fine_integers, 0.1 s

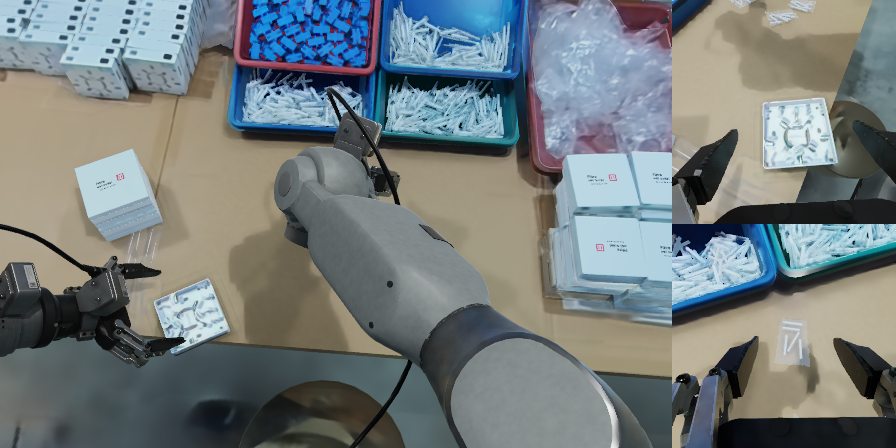R 703 -147 58, 57 -4 -82, -8 -100 -1, 73. L 420 47 60, 47 -53 -71, -75 -66 0, 100. Camera 240 -239 852, 41 12 -90, 28 -96 0
70255,-14747,5773,29794,-1208,9303,7283,42015,4662,5960,24096,-10944,9980,10016

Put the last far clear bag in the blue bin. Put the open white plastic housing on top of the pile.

70411,-14720,5173,29763,-1328,9299,5360,42088,4339,5436,24099,-10948,9998,10040
